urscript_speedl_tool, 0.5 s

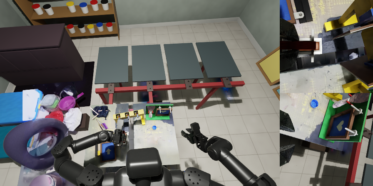R 340 1119 262, -19 82 54, 94 0 33, 29. L -172 1223 238, 3 98 21, 99 -1 -12, 18. Camera 1351, -2 88 48, 100 2 0

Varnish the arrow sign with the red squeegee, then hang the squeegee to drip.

speedl(in_tool([0.000, 0.000, 0.000, 0.00, 0.00, 0.00]), a=5) # right
rq_move(175) # right
speedl(in_tool([-0.054, -0.107, -0.016, -0.22, 0.06, 1.12]), a=5) # left
rq_move(242) # left
